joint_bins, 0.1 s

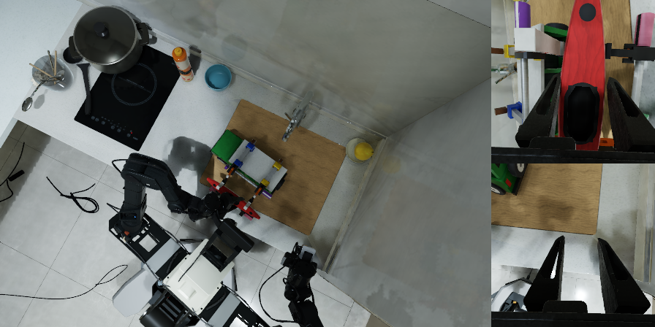R joints 50 59 -40 -1 -34 2, 297 -202 202, 67 25 -70, 34 -94 -1, 30. L joints -65 87 -27 -46 37 73, 274 65 143, 66 -45 -60, -69 -6 -72, 40. Camera 237 8 1458, 12 10 -99, 65 -76 1

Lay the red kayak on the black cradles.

128 128 128 128 128 128 84 130 129 128 127 126 129 0
